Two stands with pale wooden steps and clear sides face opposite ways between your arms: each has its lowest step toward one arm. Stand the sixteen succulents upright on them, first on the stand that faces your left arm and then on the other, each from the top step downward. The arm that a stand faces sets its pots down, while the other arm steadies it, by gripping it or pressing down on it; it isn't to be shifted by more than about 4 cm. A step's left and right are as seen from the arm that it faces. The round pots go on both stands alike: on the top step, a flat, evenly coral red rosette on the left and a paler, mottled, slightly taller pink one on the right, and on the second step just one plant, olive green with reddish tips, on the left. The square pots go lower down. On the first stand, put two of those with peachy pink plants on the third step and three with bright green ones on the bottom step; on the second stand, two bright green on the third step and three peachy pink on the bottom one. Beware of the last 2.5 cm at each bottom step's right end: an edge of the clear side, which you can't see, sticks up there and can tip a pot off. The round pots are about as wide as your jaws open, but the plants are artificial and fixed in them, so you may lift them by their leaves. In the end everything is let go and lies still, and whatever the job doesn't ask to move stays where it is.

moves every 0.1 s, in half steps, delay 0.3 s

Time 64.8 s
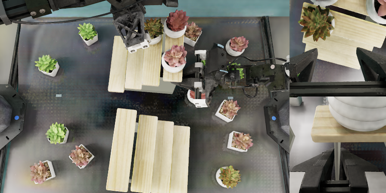C572 R525670314408538506507500600007 L502646332532594507520500402060

L462506445500514497500
L454510433500516497500
L469506449500512497500
L468508451500514497500
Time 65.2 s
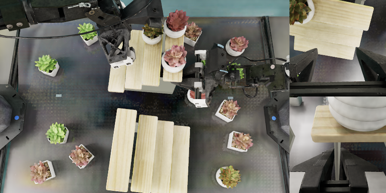C572 R525670314408538506507500600007 L496648323533594504512500401060

L462514445500516497500
L457518433500518497500
L470510451500514497500
L468514451499514499500
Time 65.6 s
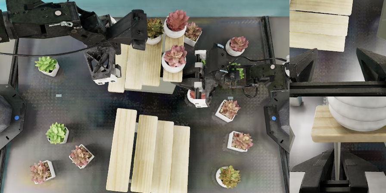C572 R525670314408538506507500600007 L489650313534594501502500400060

L462516445499516499500
L457520436499518499500
L470516451499514499500
L470518451499514499500
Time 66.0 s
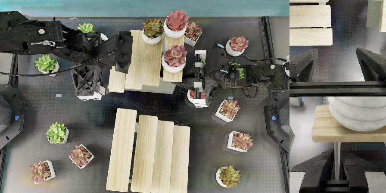C572 R525670314408538506507500600007 L482653304535594498493500400060

L464522446499514499500
L458526435499518499500
L469520449500514500500
L469520449499512501500
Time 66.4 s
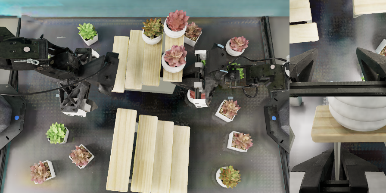C572 R525670314408538506507500600007 L477656296535593495484500401060

L464524446500512500500
L457530436499516501500
L470522454499512501500
L470524454499510501500
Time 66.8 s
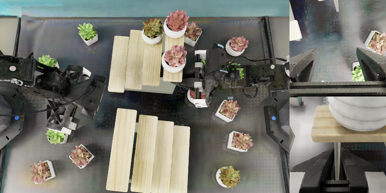C572 R525670314408538506507500600007 L470659285535593491474500403060

L465528448500508500500
L461532441500512500500
L470524454500510500500
L477524464
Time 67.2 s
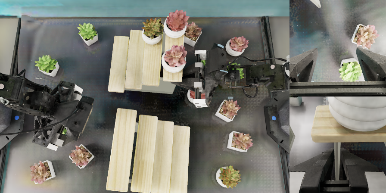C572 R525670314408538506507500600007 L464663275535593487467500406060

L480524470
L481522471500502503500
L485520475
L489518483
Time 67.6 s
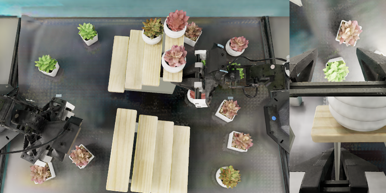C572 R525670314408538506507500600007 L459667267535592486463500407060

L489518485
L493514493
L497518494
L501522499
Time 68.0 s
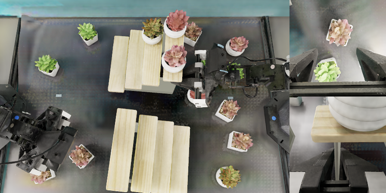C572 R525670314408538506507500600007 L457669263535592485462500408060

L504524499
L503522500
L500518500
L499514501
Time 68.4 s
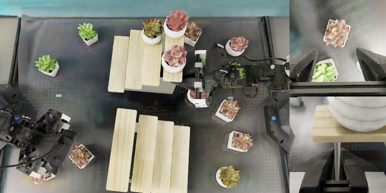C572 R525670314408538506507500600007 L457670263536592485461500408060

L499512501
L499510501
L499510501
L497510500
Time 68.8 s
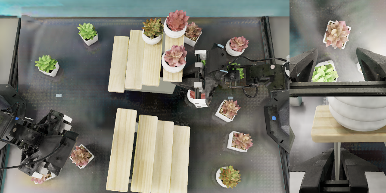C572 R525670314408538506507500600007 L458671262536592485461500408060

L499508501
L499504501
hold
hold
